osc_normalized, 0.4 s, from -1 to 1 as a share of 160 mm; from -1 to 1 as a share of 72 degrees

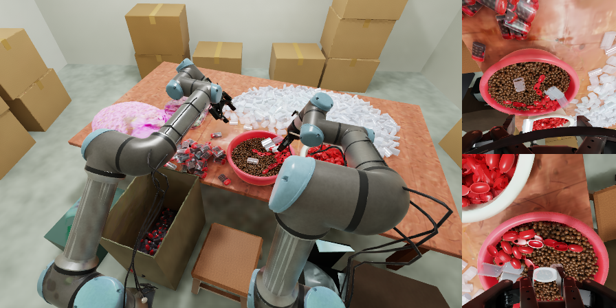R 631 -259 204, 21 28 -94, -82 57 -1, 35. L 769 -22 264, -19 -68 -71, 93 -34 9, 88. Camera -129 -55 952, 69 3 -73, 4 -100 0

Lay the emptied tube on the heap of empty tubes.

[0.000, 0.000, 0.000, 0.000, 0.000, 0.000, 0.63, -0.002, -0.003, -0.001, 0.001, 0.001, -0.003, -1.00]
